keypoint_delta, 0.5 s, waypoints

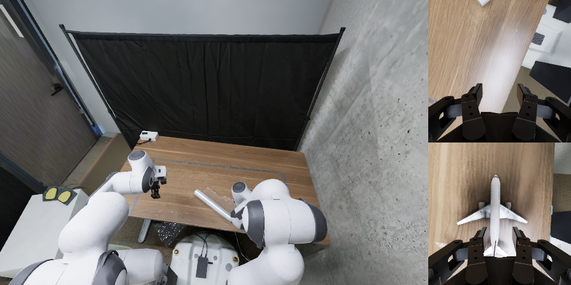R 237 1100 436, 28 96 -1, -5 0 -100, 37. L -288 912 478, 7 100 1, 23 0 -97, 50. Camera 1151, 2 72 69, 100 -3 0

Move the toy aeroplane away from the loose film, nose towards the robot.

R502521511499500498497500498 L500500500501500496499500504
